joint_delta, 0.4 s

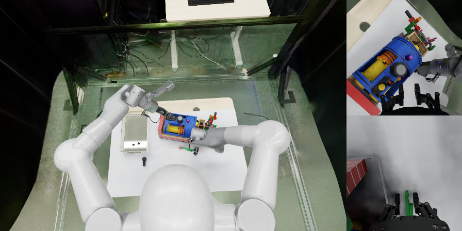R joints 85 24 -129 -86 -106 -47 -10, 378 -128 23, 1 -1 -100, -96 27 -1, 23. L joints -83 28 89 -69 -83 60 -33, 490 0 261, -4 -63 -78, -73 -51 45, 21. Camera 30 4 1229, 43 -1 -90, -6 -100 -2

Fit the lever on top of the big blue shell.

R485494499515494509500501 L500500500500500500500499
